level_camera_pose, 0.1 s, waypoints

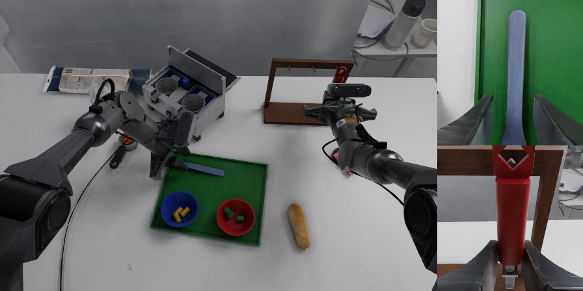R 276 607 530, 4 32 95, 100 1 -5, 19. L -85 682 394, 50 87 -2, -19 9 -98, 31. Camera 722, 0 84 54, 100 0 0
R569652382504532595600501495019 L479670348550587498481509402031

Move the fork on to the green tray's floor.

R569653383504532595600501495000 L482674348551586498481509402030
